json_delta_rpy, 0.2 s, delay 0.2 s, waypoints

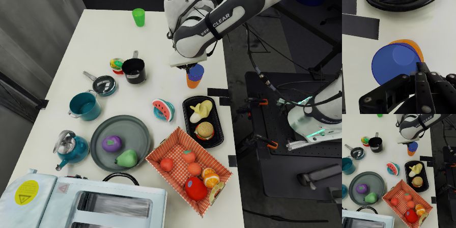R 502 -208 116, -19 -2 -98, 98 11 -19, 3. Camera 551 340 746, 2 -45 -89, -100 -5 0

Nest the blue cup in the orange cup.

{"arm": {"position": {"x": 4.1, "y": -1.8, "z": -18.0}, "rotation": {"roll": 0.7, "pitch": -2.0, "yaw": -0.6}, "grip": 0.00}}
